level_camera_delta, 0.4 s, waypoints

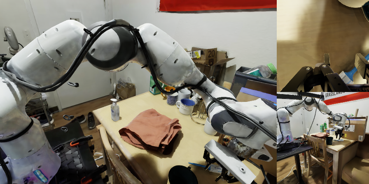R 312 532 316, -18 98 5, -53 -14 83, 42. Camera 597, 1 48 88, 100 -3 0

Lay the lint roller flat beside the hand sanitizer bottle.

R504498543487573494504
